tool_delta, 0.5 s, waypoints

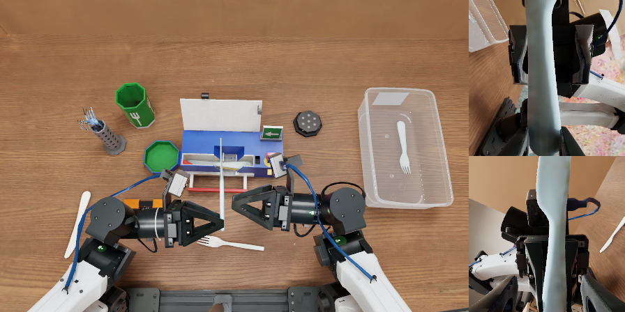R 2 601 132, -100 -4 6, -1 90 43, 45. L -37 620 101, 100 -1 1, 0 -90 -44, 22. Camera 861, -1 94 35, 100 1 0

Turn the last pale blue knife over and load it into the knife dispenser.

R504505522499502499501 L500500500500500500493
